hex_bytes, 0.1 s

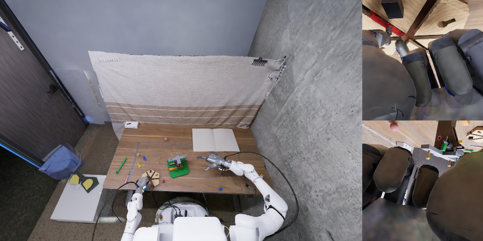R 186 1120 538, -72 69 -7, 47 41 -78, 93, tips -25 -114 238, -29 -220 238, 4 -138 136, 28 -137 128, 36 -151 114. L -238 1280 451, 35 91 22, -56 2 83, 14, tips -51 156 218, -49 176 219, -24 140 124, -1 144 121, 16 150 113. Camera 1317, 1 74 67, 100 -1 0

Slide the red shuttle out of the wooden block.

80080080080080080000B8008008008008008008008008008008008008008008007FD86B7FD800800800D95800800800800800800800800800800800800800800800
